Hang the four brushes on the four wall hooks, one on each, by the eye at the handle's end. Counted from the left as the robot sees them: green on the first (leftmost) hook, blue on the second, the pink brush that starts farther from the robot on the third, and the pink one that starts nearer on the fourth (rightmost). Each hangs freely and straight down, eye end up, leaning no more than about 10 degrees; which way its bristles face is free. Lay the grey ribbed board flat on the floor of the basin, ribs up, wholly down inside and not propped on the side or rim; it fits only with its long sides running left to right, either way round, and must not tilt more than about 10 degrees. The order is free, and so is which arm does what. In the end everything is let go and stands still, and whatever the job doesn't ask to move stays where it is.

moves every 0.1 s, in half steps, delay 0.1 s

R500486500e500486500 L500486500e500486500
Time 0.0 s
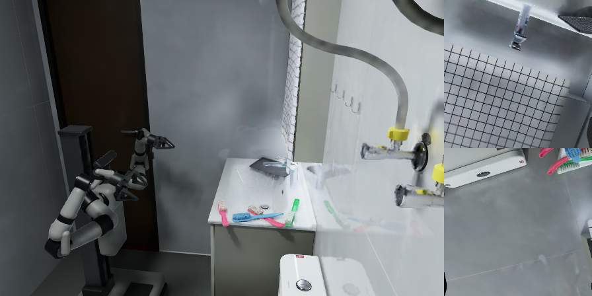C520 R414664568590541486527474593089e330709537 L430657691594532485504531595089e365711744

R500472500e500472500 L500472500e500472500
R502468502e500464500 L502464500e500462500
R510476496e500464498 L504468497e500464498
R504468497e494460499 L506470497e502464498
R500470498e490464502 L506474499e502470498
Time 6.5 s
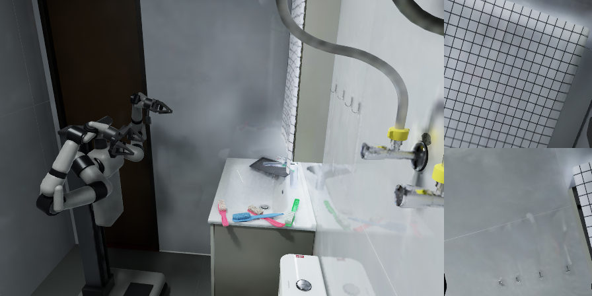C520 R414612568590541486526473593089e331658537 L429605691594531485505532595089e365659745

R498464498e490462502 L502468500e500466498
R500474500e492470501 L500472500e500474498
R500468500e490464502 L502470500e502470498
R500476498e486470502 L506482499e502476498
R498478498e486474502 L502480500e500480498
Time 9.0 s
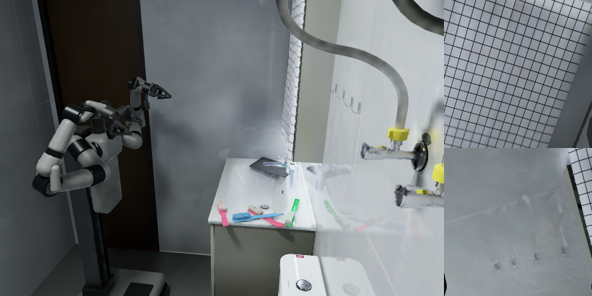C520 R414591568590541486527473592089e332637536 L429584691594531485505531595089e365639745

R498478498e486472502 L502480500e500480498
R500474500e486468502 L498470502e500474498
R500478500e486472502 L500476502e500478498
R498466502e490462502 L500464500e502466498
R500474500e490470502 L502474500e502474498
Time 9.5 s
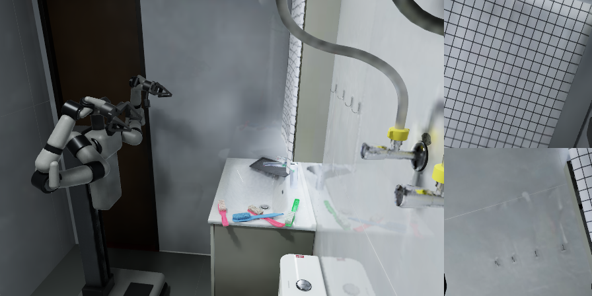C520 R414588568590541486527473592089e331633537 L430581691594532485504531595089e365635745

R500468500e488464502 L502470500e502468498
R498470500e490468502 L502474500e500472498
R500466500e490462502 L498460500e500466498
R500476498e488470502 L506482499e500476498
R500478498e488474502 L504482499e502480498
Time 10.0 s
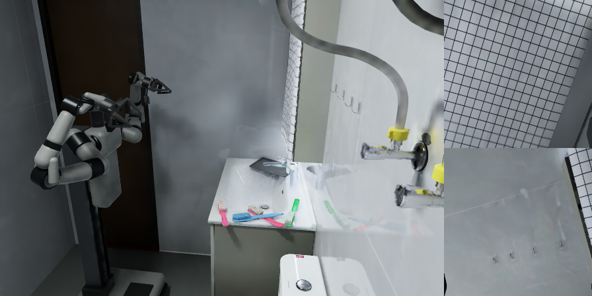C520 R414583568590541486527473592089e331630537 L430577691594532485504531595089e365631745

R498474500e490470502 L500470500e502474498
R498478500e490474502 L500478500e500478498
R500466502e492462501 L500464500e500466498
R500460502e494456499 L500458500e500460498
R500468500e490464502 L504470499e502470498
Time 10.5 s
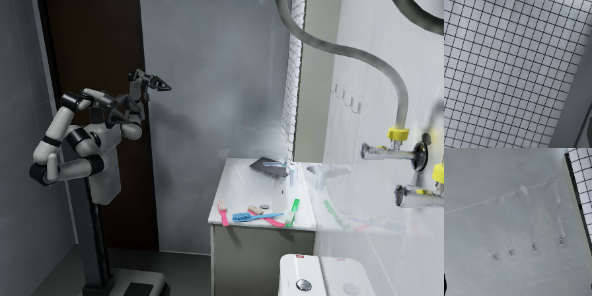C520 R414580568590541486527473593089e331626537 L429572691594531485505531595089e365627745

R500476498e488472502 L506484499e502478498
R500472498e488470502 L500474500e500474498
R498478500e488472502 L500478500e500478498
R498482500e486476502 L504486499e502484498
R498472500e486466502 L502474500e502472498
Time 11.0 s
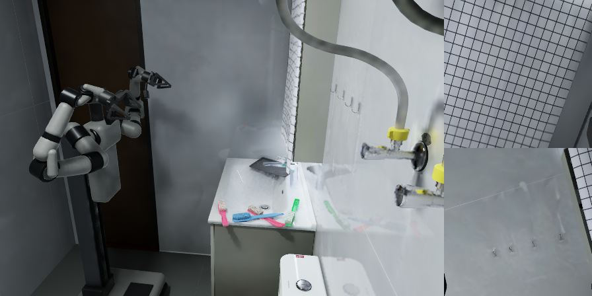C520 R414576568590541486527473592089e332622536 L430570691593532485504531595089e365623745

R500474500e492472501 L494464503e500474498
R500464500e494462499 L500462500e500464498
R500458500e496458499 L502460500e500458498
R500468500e492466499 L504470499e502468498
R500464500e490460502 L504470497e502464498
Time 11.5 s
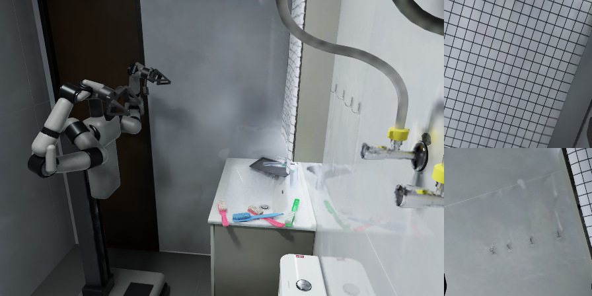C520 R414571568590541486527473593089e331617537 L429564691594531485504531595089e365619745

R500474498e490470502 L502474500e500474498
R500472498e488468502 L502476500e502474498
R498476500e488472502 L504480499e502478498
R500482500e492480501 L496476501e502482498
R500490500e490486502 L500486500e500488498
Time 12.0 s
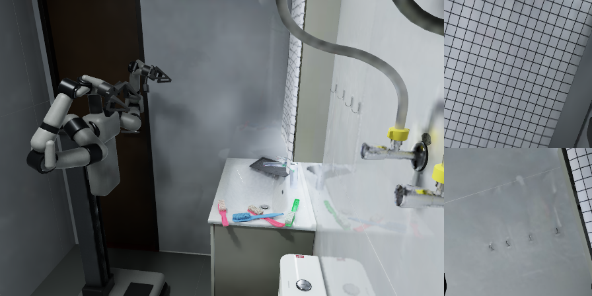C520 R414568568590541486527473593089e331614537 L430562691594532485504531595089e365615745

R500490498e490486502 L500488500e500490498
R500490498e490486502 L500488500e502490498
R498490498e490486502 L502490500
R500490500e490486502 L502492500
R500492498e490486502 L500490500
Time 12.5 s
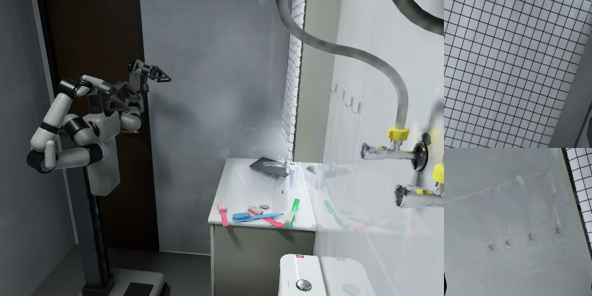C520 R414568568590541486527473593089e331613537 L430561691594532485504531595089e365615745

R500492498e490486502 L500490500
R500490498e490488502 L500490500
R500490498e490488502 L500492500
R500492500e490488502 L500492500
R500492500e490488502 L500492500
R500492500e490488502 L500492500
R500492500e490488502 L500492500
R500492500e490488502 L500492500
R500492500e490488502 L500492500
R500492500e490488502 L500492500
R500492500e490488502 L500492500
R500492500e490488502 L500492500
R500492500 L500492500 B505500505
R500492500 L500492500 B510501510
R500492500 L500492500 B515501515
R500494500 L500492500 B518501516
R500494500 L500494500 B519502517
R500494500 L500492500 B519502517
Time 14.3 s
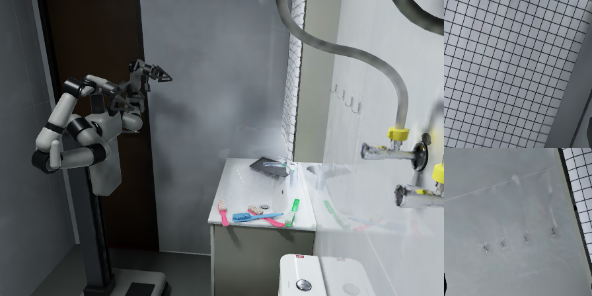C520 R419568569590541488525473593089e337613536 L432561692594532488502531595089e366615745

R500492500 L500492500 B519502517
R500492500 L500492500 B519502517
R500492500 L500492500 B519502517
R500492500 L500492500 B519502517
R500494500 L500492500 B519502516
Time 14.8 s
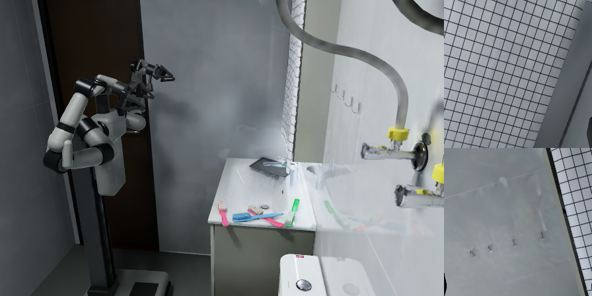C520 R427568572591541492521473594089e347613536 L435561696594532491498531595089e367615746

R500494500 L500492500 B519502517
R500492500 L500492500 B519502517
R500492500 L500492500 B519502517
R500492500 L500492500 B519502517
R500492500 L500494500 B520501517
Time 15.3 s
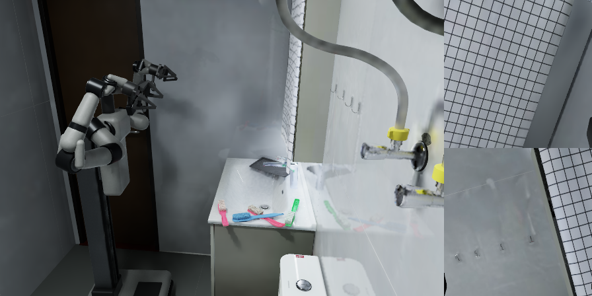C520 R437568576591541496516473595089e359613536 L439561700595532496493531595089e368615746

R500492502 L500492500 B520501516
R500492500 L500494500 B520501517
R500492500 L500494500 B519502517
R500492500 L500494500 B519502517
R500492500 L500494500 B519502517
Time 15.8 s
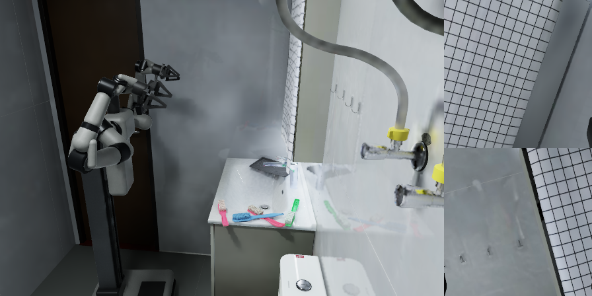C520 R445568580591541500512473596089e368613536 L442561704595532500489531594089e370615747

R500492500 L500494500 B519502517
R500492500 L500492500 B519502517
R500492500 L500492500 B519502517
R500494500 L500492500 B519502516
R500492500 L500494500 B520502517
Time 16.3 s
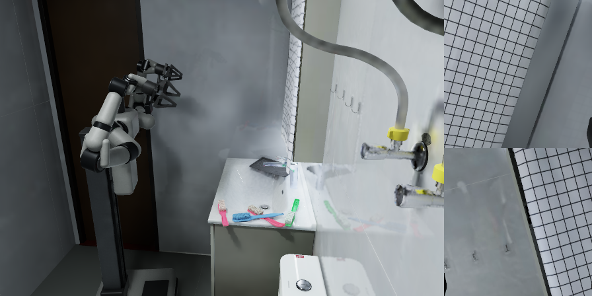C520 R455568585591541505507473596089e380613537 L445561708595532505485531594089e371615748

R500492502 L500492500 B520502517
R500494500 L500492500 B520502517
R500492500 L500492500 B520501517
R500492500 L500492500 B519501517
R500492500 L500492500 B519501517
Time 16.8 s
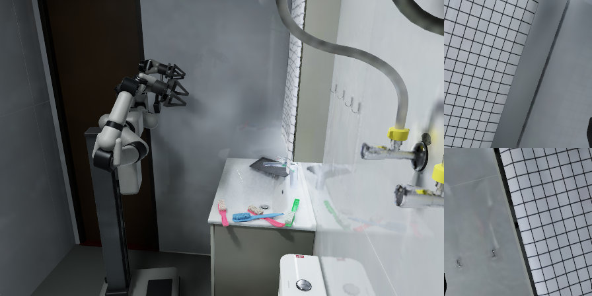C520 R463568590591541509503473596089e391613539 L448561713594532509480531593089e372615749

R500492500 L500492500 B519502517
R500492500 L500492500 B519502517
R500492500 L500492500 B519502517
R500492500 L500492500 B519502517
R500492500 L500492500 B520502517
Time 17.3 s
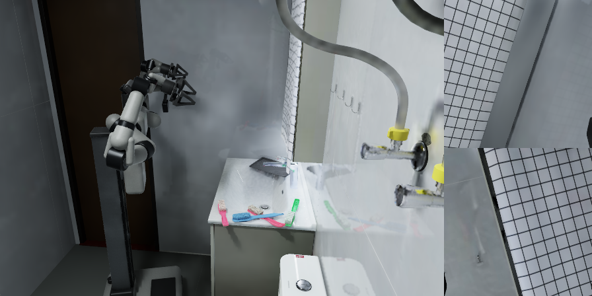C520 R471568595590541513498473596089e402613541 L451561717594532513476531592089e373615750

R500492500 L500492500 B520502516
R500492500 L500492500 B520501516
R500494500 L500492500 B520501517
R500492500 L500492500 B519501517
R500492500 L500492500 B519502517
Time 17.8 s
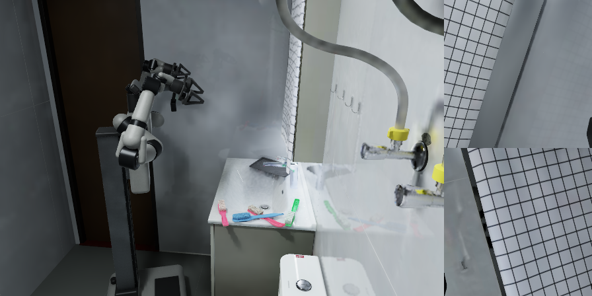C520 R480568600590541517494473596089e412613543 L453561721593532518472531591089e374615751

R500492500 L500492500 B519502517
R500492500 L500492500 B519502517
R500492500 L500492500 B520502517
R500492500 L500492500 B520501517
R500492500 L500494500 B520501517
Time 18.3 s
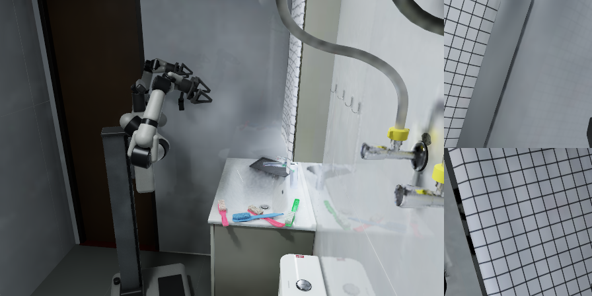C520 R487568606589541521490473596089e423613546 L455561726592532522468531589089e375615752

R500492500 L500492500 B519501517
R500492500 L500492500 B519502517
R500492500 L500492500 B519502517
R500492500 L500492500 B519502517
R500492500 L500492500 B520502517
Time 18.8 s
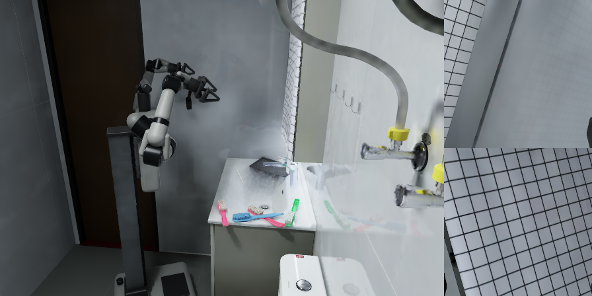C520 R495568613588541525485473595089e433613550 L457561731591532526464531588089e376615753

R500492500 L500492500 B520501517
R500492500 L500492500 B520501517
R500492500 L500492500 B520501516
R500492500 L500494500 B519502517
R500492500 L500492500 B519502517
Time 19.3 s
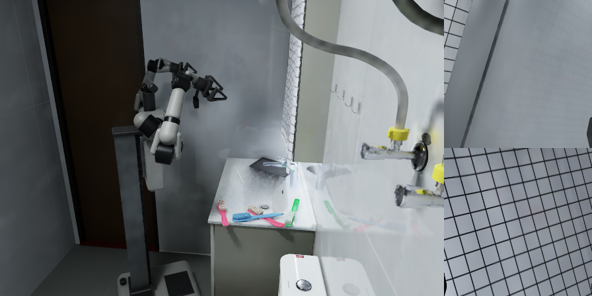C520 R502568619587541529481473594089e444613553 L459561736590532530460531586089e377615754

R500492500 L500492500 B519502517
R500492500 L500492500 B519501517
R500492500 L500492500 B520501517
R500494500 L500492500 B520501517
R500494500 L500492500 B520501517
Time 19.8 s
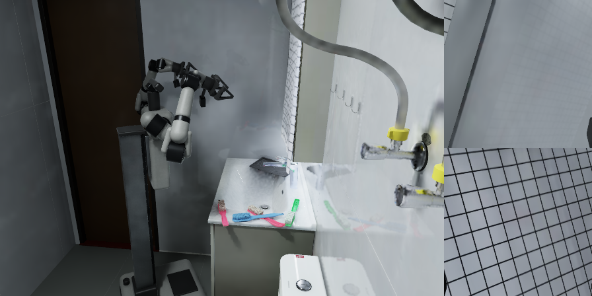C520 R509568626585541533477473593089e454613558 L461561741588532534456531584089e378615755

R500492500 L500492500 B520502516
R500492500 L500492500 B519502516
R500492500 L500492500 B519502517
R500492500 L500492500 B519501517
R500492500 L500494500 B520501517
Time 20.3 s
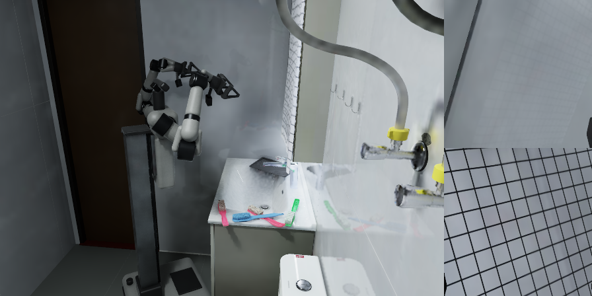C520 R516568634584541537472473592089e463613563 L462561746587532538452531582089e379615756

R500492500 L500494500 B520501517
R500492500 L500492500 B520501517
R500492500 L500492500 B515501512
R500492500 L500492500 B510501507
R500492500 L500492500
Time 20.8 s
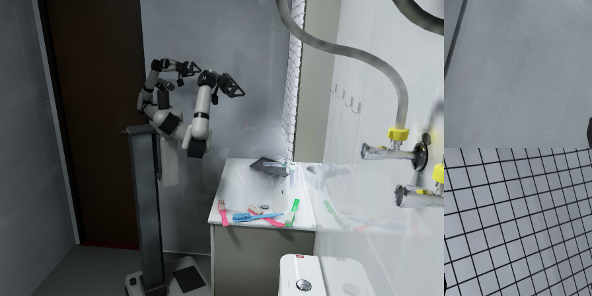C520 R522568641582541540469473591089e472613568 L464561750585532542449531580089e380615757

R500492500 L500492500
R500492500 L500492500
R500492500 L500492500
R500492500 L500492500
R500492500 L502508501495504497500
R500492500 L504524502491508496500
R500492500 L509566513482516491491
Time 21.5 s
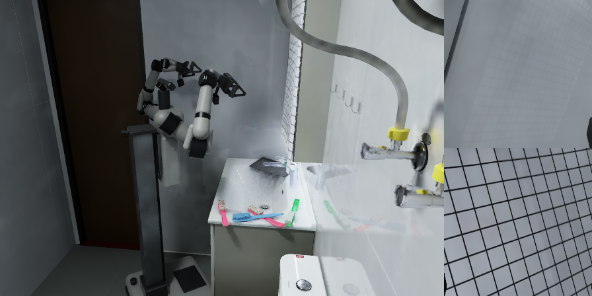C520 R522568642582541541468473591089e473613568 L464562750586531540451533580089e379618757

R500494500 L515598528477520488491
R500492500 L518620540471520490491
R500492500 L520618541470520492500e481598444
R499492502 L533614537466520492493e490578453
R500492500 L542606532465520489495
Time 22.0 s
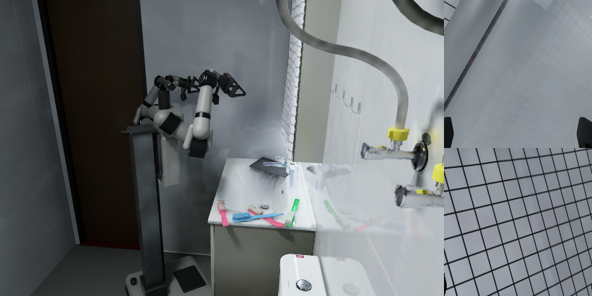C520 R522568642582541541468473591089e473613568 L470587757594529516470555578075e374639747

R500494500 L559600525463520488493
R500494500 L571594520459518488500
R500494500 L581584512459514488493
R500494500 L586578512461510489495
R500492500 L586578503464504491493e505488516
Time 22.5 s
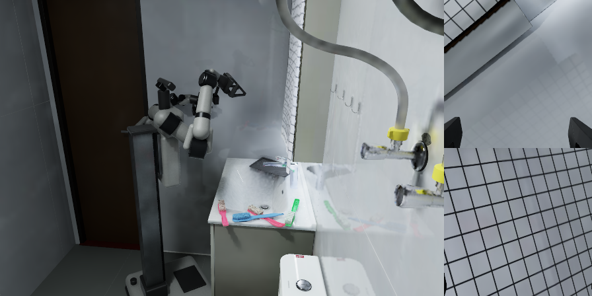C520 R522568642582541541468473591089e473613568 L488614763598520491488581557064e375650743

R500492500 L586578498465502494500e508480524
R500492500 L582586488467498499493
R500492500 L578592488466494501495
R500492500 L566580484470490503493
R500494500 L560582479470490507500
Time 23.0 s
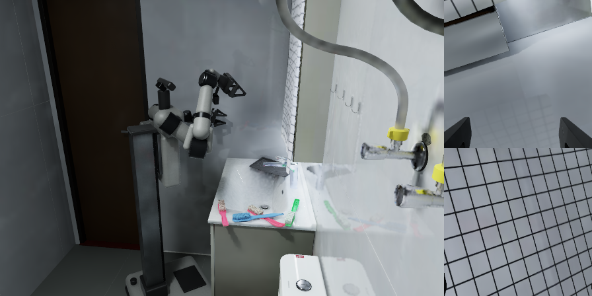C520 R522568642582541541468473591089e473613568 L509639762598514488490596526053e379650747

R500492500 L554576478470486510493
R500492500 L551568479470484510495
R499492502 L555562479472482511500
R500492500 L561564477472480511500
R500492500 L572564471474476512500
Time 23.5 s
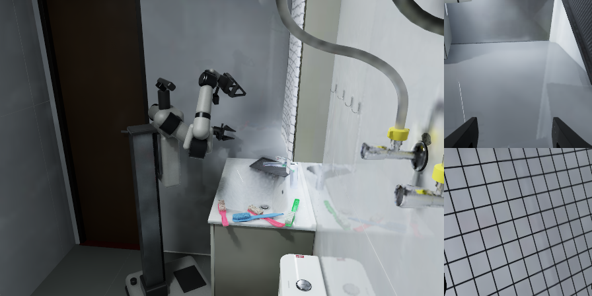C520 R522568642582541541468473591089e473613568 L522662754598522495478598496045e388654748

R500494500 L581564464476474512500
R500492500 L585562455483476512500
R500492500 L585558455487474512500
R500492500 L584558448490474511500
R500492500 L583558441492474512500
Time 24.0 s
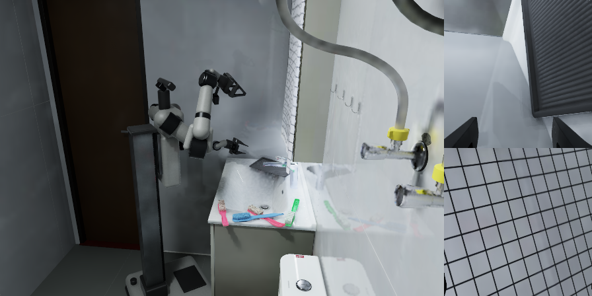C520 R522568642582541541468473591089e473613568 L541683743593535512469592475045e408667736

R500494500 L579556437495474511500
R500494500 L577552436497474510500
R500492500 L564542445497478505500
R500492500 L553530453496484503500
R500492500 L536514473497488501500
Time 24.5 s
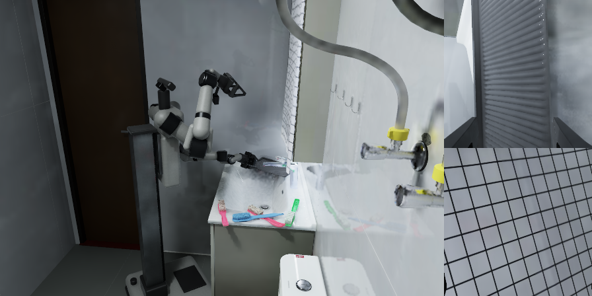C520 R522568642582541541468473591089e473613568 L558701728585545528466587464045e430672718

R500492500 L525506481498492499500
R500492500 L513494493
R500492500 L504492500
R500492500 L500492504
R500494500 L500490504
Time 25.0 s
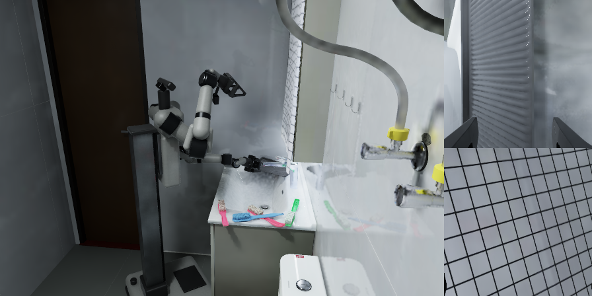C520 R522568642582541541468473591089e473613568 L562704725584545531468587462045e436671712

R500492500 L500490504
R500492500 L500492504
R500492500 L501492503
R500494500 L501492503
R500492500 L499494502
R500492500 L499492502
R500492500 L499492502
R500494500 L499492502
R500492500 L500492500
R500492500 L499494502
R500492500 L499494502
R500494500 L500492500
R500492500 L511502505
R500492500 L523514512
R500492500 L530516513
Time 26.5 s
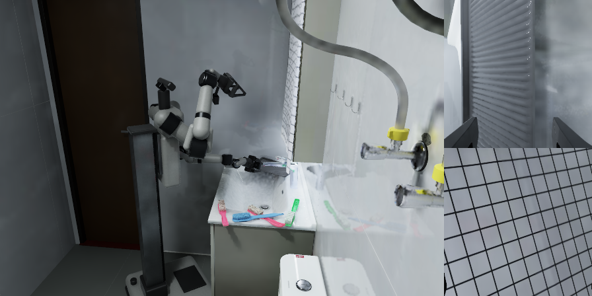C520 R522568642582541541468473591089e473613568 L563706726583545533468587462045e438671712

R500492500 L533508505
R500494500 L534502504
R500494500 L534502504
R500492500 L532500503
R500492500 L530498502
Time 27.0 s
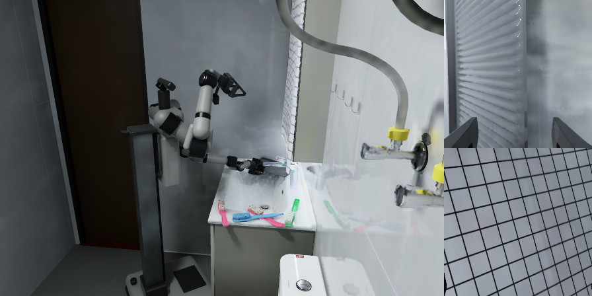C520 R522568642582541541468473591089e473613568 L569711730583545533468587463045e446667710

R500492500 L523494498
R500492500 L517492497
R500492500 L512490495498502499460
R500492500 L506490496498502499460
R500492500 L504490496498502499469
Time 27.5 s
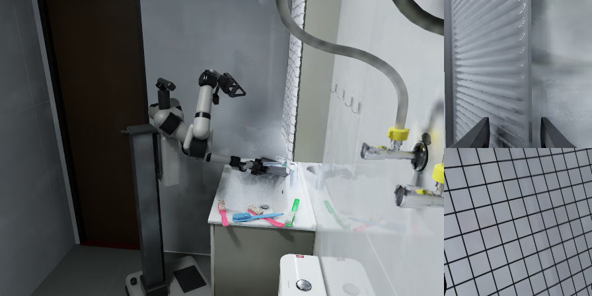C520 R522568642582541541468473591089e473613568 L573711731583544533468587463026e451664710

R500494500 L498498495496502503479
R500494500 L494506495496500503481
R500492500 L495510493496500504481
R500492500 L492510494496500503481
R500492500 L491510496
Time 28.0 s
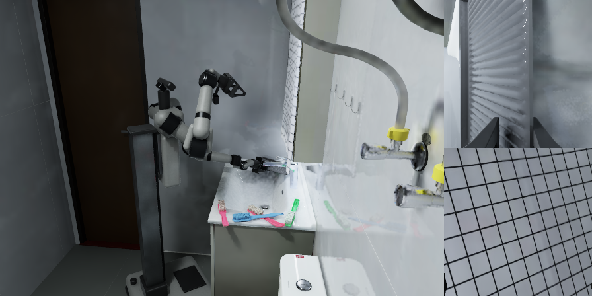C520 R522568642582541541468473591089e473613568 L575709731584542533470588464019e452663710

R500492500 L494510495
R500492500 L494508495
R500494500 L494508495
R500492500 L494506495
R500492500 L494506495
R500492500 L496506496
R500494500 L496506496
R500492500 L495506497
R500492500 L493506496
R500492500 L493506496
R500492500 L495506497
R500494500 L493508496
R500494500 L494488499
R500492500 L496468500
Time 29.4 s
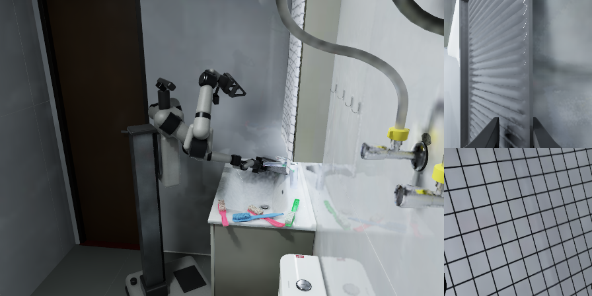C520 R522568642582541541468473591089e473613568 L575709731584542533470588463019e452663710

R500492500 L498450504
R500492500 L504436509
R500492500 L513422518
R500492500 L519412525504500497484
R500494500 L512406524504502496485
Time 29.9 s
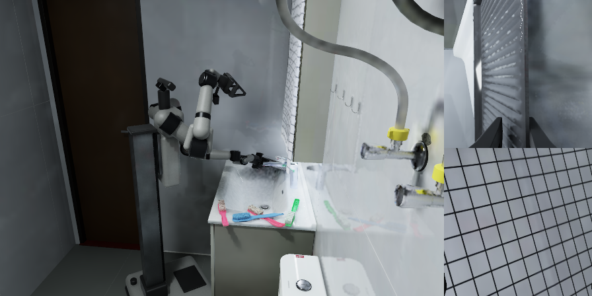C520 R522568642582541541468473591089e473613568 L574701731583547530466585460015e448665712

R500494500 L503404521505502494487
R500492500 L463426506505514494490
R500492500 L428444495507524495492
R500492500 L412454492507530495493
R500494500 L416450489508530493493
